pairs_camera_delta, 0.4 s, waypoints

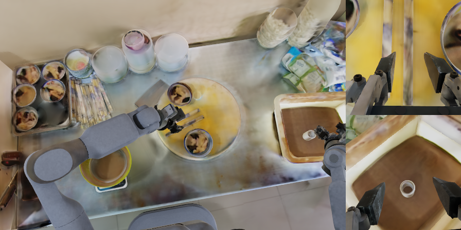R 645 68 1104, 37 -25 90, 82 53 -19, 66. L 35 40 1203, 44 7 89, 47 83 -30, 38. Camera 1280, 0 -32 -95

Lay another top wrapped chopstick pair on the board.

R: position x=+0 y=+0 z=+0 rotation rx=-0.1 ry=+0.0 rz=-0.1 | L: position x=-17 y=-17 z=-78 rotation rx=+0.3 ry=+0.2 rz=+0.1 grip=+32
